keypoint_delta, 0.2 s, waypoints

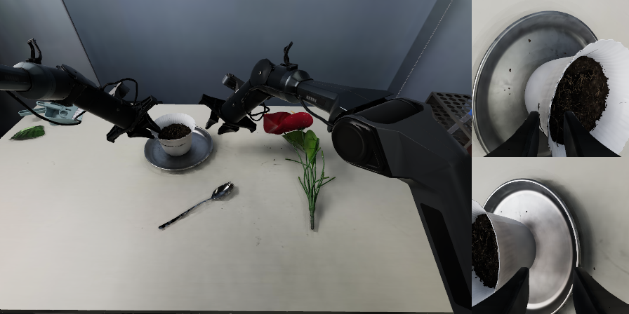R -49 398 511, -55 79 26, 82 57 3, 32. L -217 405 495, 51 80 33, 78 -59 21, 19. Camera 487, 1 71 70, 100 -2 0

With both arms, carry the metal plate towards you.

R500500500503503500496498500 L496495498508495499494506495
